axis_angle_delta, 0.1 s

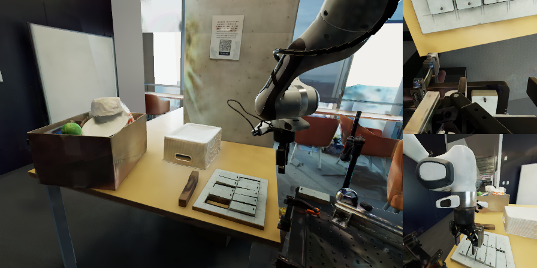R 404 -233 205, -13 -4 -99, 2 -100 3, 75. Camera 352 525 559, 46 -83 -32, -86 -50 5

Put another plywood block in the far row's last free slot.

position: -7.4 0.8 3.0; rotation: 0.49 -0.87 -0.04 4.0; gripper: 7.5
